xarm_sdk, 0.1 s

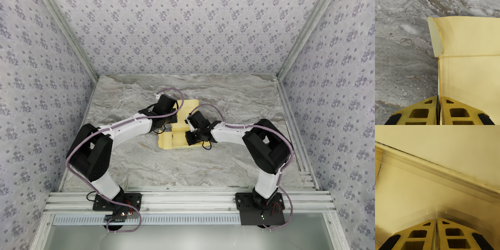R 300 -8 15, 29 41 -87, 44 -86 -26, 0. L 387 87 97, 62 -15 -77, -1 -98 18, 1. Camera -113 -3 855, 50 1 -86, 0 -100 -1
right.set_servo_cartesian([300.1, -7.9, 15.3, -163.5, -25.3, 20.0])
right.set_gripper_position(0)
left.set_servo_cartesian([387.3, 87.4, 96.8, 166.9, -38.0, 7.3])
left.set_gripper_position(13)

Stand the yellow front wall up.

right.set_servo_cartesian([288.0, -18.5, -9.9, -166.0, -21.5, 20.7])
left.set_servo_cartesian([387.1, 87.4, 101.0, 166.3, -38.0, 7.2])
left.set_gripper_position(0)
